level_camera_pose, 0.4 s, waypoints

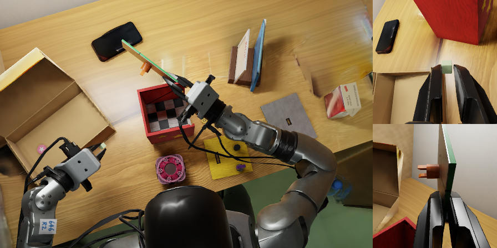R -36 718 237, -81 -5 59, 59 -14 80, 4. L -194 799 98, 49 59 64, 59 31 -75, 9. Camera 942, 0 98 19, 100 0 0
R491680309419495559559486580004 L451700274549559564559531425009

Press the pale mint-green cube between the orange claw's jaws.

R491679309419495559559486580000 L463687293561513579572533439000
